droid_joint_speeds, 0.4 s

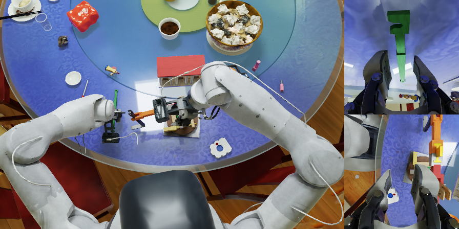R joints -138 61 155 -90 40 -47 66, 369 -16 280, -11 49 -86, 98 19 -1, 31. L joints -29 -58 60 -96 123 -25 24, 480 252 14, 25 0 -97, 0 100 0, 35. Camera 58 -22 1139, 36 1 -93, 1 -100 -1

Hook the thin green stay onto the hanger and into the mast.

[0.00, 0.00, 0.00, 0.00, 0.00, 0.00, 0.00, 0.75, 0.00, 0.00, 0.00, 0.01, 0.00, 0.01, 0.00, 1.00]
